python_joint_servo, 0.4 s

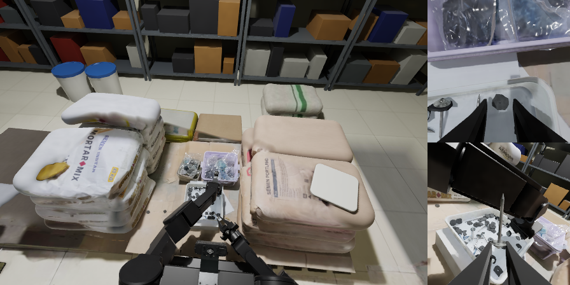R joints -4 29 45 -111 -2 -4 10, 360 -25 157, 74 66 -9, 65 -67 36, 16. L joints 48 4 -51 41 38 28 -51, 614 19 25, 47 -4 -88, -10 -100 -1, 30. Camera -86 -7 1218, 68 4 -73, 9 -100 3
right.servo_j([-0.071, 0.507, 0.789, -1.945, -0.034, -0.077, 0.176])
right.gripper.move(0.016)
left.servo_j([0.837, 0.076, -0.884, 0.714, 0.666, 0.497, -0.891])
left.gripper.move(0.030)

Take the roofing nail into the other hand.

right.gripper.move(0.000)
left.servo_j([0.847, 0.095, -0.877, 0.648, 0.676, 0.472, -0.857])
left.gripper.move(0.031)
